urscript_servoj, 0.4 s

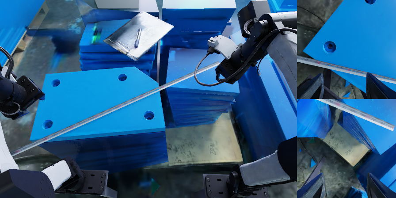R joints 8 89 92 -77 -5 -41, 319 -218 393, 27 12 -96, 74 -66 12, 55. L joints 31 67 75 -82 3 -18, 191 378 389, 26 9 -96, 73 -67 14, 56. Camera -72 8 888, 50 3 -87, 4 -100 -2
servoj([0.1323, 1.5553, 1.6125, -1.3450, -0.0904, -0.7220]) # right
rq_move(111) # right
servoj([0.5424, 1.1626, 1.3022, -1.4322, 0.0602, -0.3148]) # left
rq_move(109) # left

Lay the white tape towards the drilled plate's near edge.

servoj([0.3007, 1.8143, 1.7597, -1.3488, -0.0636, -1.1263]) # right
rq_move(112) # right
servoj([0.8246, 1.1603, 1.1465, -1.3796, 0.0369, -0.5992]) # left
rq_move(111) # left
